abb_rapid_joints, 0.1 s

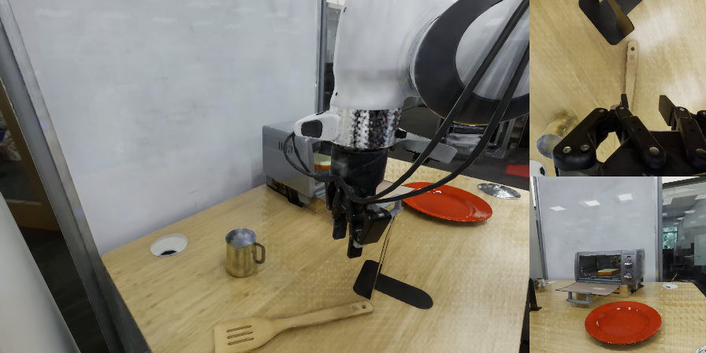R joints 9 5 19 -128 -2 133 -36, 474 247 174, -1 -1 -100, -90 44 1, 45. Camera 299 564 444, 70 -58 -41, -64 -77 -1
MoveAbsJ [9.0,5.2,18.6,-127.6,-1.9,132.6,-36.0], vmax, fine, tool0;
g_MoveTo 44.7;

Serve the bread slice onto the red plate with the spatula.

MoveAbsJ [10.2,14.0,17.4,-129.4,-6.2,143.3,-31.9], vmax, fine, tool0;
